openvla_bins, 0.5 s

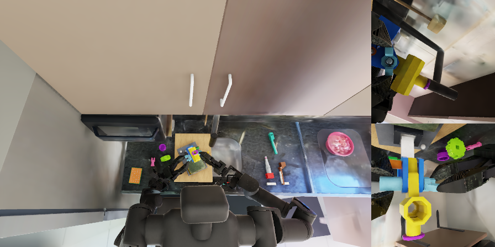R 90 182 1203, -76 -53 37, -6 -51 -86, 25. L 9 213 1194, 75 -65 -9, 38 53 -76, 45. Camera 1347, 1 -38 -92

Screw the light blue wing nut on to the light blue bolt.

127 129 128 128 128 128 0 128 129 129 127 128 128 162
